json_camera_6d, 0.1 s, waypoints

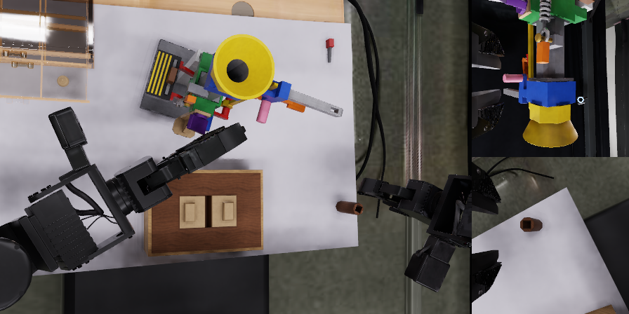R 271 76 846, -32 -1 95, -86 -42 -29, 47. L -5 -32 596, 83 -48 27, 31 0 -95, 28. Camera 876, 30 -4 -95
{"right": {"position": [0.271, 0.076, 0.846], "rotation": [-0.404, 0.906, -0.130, -0.857, -0.424, -0.292], "gripper": 0.047}, "left": {"position": [-0.005, -0.032, 0.596], "rotation": [-0.460, -0.875, -0.151, 0.306, 0.003, -0.952], "gripper": 0.028}}

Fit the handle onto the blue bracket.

{"right": {"position": [0.276, 0.081, 0.847], "rotation": [-0.406, 0.901, -0.151, -0.860, -0.433, -0.271], "gripper": 0.048}, "left": {"position": [-0.006, -0.032, 0.596], "rotation": [-0.464, -0.872, -0.157, 0.317, 0.003, -0.949], "gripper": 0.027}}
